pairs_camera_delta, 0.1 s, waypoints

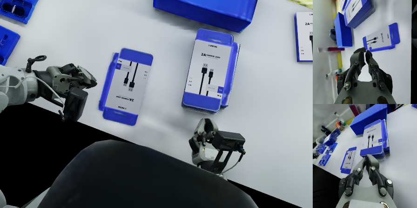R 121 45 915, -6 -90 44, 89 15 44, 0. L -165 -60 888, 76 -11 63, -32 78 53, 0. Camera 1037, 0 -15 -99

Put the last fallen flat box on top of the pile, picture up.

R: position x=+0 y=+0 z=+0 rotation rx=+0.0 ry=+0.2 rz=-0.1 | L: position x=+18 y=-18 z=+18 rotation rx=-0.5 ry=+0.2 rz=-0.2
